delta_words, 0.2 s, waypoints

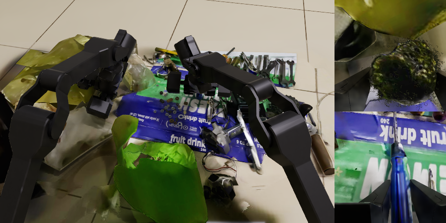R 87 668 713, 9 80 59, 99 -1 -14, 16. L -197 658 675, -27 90 34, 26 -27 93, 55. Camera 699, -1 73 68, 100 2 0

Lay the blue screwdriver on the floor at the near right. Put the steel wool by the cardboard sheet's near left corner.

R right 12 up 49 near 23 tipaway 1 close 16 L right 15 up 16 near 13 tipnear 1 cw 11 close 40
